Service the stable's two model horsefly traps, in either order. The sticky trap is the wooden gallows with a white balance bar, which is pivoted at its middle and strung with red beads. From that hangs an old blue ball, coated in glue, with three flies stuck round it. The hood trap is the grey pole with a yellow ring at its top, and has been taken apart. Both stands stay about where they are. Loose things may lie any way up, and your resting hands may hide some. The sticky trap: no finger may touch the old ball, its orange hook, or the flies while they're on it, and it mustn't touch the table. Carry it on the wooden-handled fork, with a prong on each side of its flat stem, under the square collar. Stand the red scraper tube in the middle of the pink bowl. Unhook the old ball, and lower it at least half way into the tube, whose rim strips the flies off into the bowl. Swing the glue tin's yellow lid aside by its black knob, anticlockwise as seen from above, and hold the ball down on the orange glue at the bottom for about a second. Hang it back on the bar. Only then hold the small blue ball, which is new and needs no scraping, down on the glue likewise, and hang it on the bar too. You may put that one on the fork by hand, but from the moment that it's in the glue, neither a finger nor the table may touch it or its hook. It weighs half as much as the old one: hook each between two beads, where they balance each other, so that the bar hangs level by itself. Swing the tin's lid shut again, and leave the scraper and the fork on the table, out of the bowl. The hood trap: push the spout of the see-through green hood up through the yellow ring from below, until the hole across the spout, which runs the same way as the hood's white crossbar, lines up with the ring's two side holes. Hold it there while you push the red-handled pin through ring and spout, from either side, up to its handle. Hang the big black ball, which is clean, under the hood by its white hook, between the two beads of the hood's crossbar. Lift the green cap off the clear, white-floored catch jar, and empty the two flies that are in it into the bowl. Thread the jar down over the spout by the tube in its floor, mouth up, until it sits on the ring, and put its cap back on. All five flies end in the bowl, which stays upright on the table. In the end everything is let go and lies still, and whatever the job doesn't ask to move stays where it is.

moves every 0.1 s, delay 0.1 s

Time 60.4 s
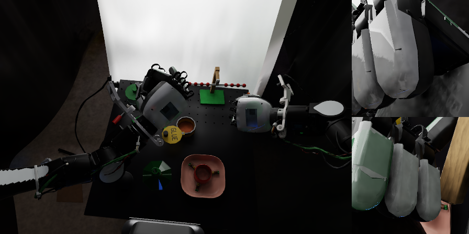C560 R558656345503598521599500486017 L490613345500547588584453525064

R507500504500503500490
R504500502
R502500501
hold
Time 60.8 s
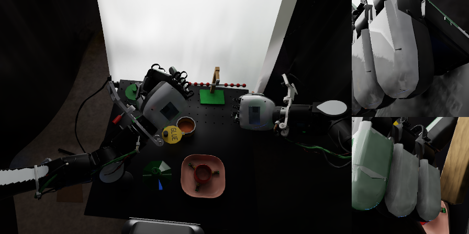C560 R561656347504598521598500482017 L490613345500547588584453525064

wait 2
R499500511
R497500522500502500490
R495499530
R492499532500502500490
